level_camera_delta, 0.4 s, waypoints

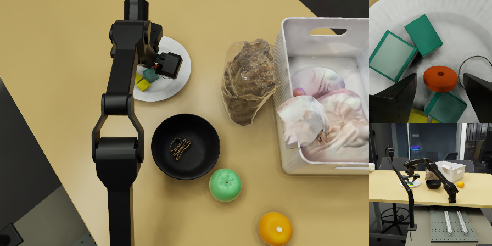R -87 734 465, 12 94 32, 94 0 -35, 50. Camera 764, 1 93 36, 100 -1 0

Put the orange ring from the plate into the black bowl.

R500506502500499500501
